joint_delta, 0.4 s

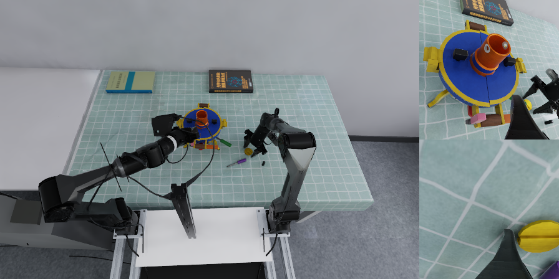R joints 3 114 -66 17 54 53, 327 -225 18, -14 23 -96, -85 -52 0, 55. L joints -61 68 -55 47 35 -87, 265 51 283, 73 -44 -53, -21 -88 44, 34. Camera -194 -8 968, 52 -2 -85, -1 -100 2

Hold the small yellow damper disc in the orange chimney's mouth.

R502500503502496500499 L500500500500500500501
